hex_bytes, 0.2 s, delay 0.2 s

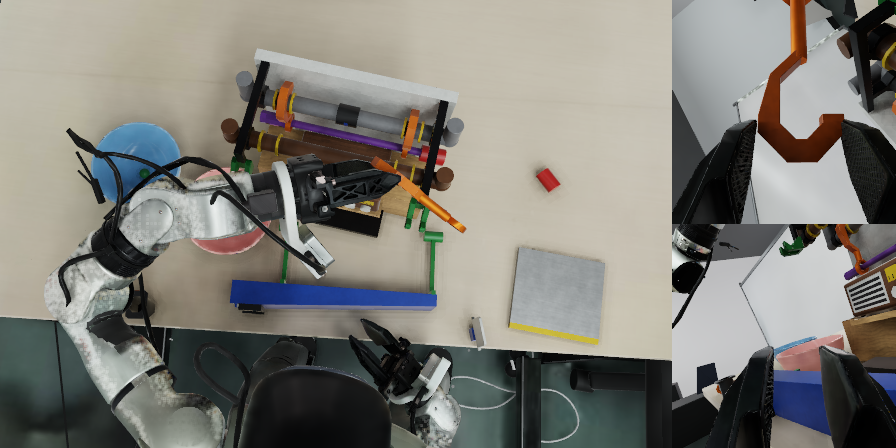R 32 860 76, -64 -45 62, 54 32 78, 25. L 46 611 212, 96 16 23, -26 83 50, 47. Camera 940, 0 97 26, 100 0 0

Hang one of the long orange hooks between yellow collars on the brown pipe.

800800800800800800B4992680985879293D923967
